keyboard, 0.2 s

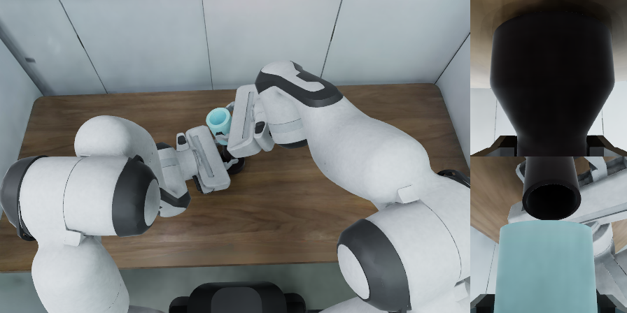R -48 803 532, -89 45 11, -13 -3 -99, 63. L -33 936 523, 92 14 36, -36 0 93, 44. Camera 1013, -2 88 48, 100 2 0

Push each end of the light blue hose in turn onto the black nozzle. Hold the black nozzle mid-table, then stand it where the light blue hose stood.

R> x40 L> x44
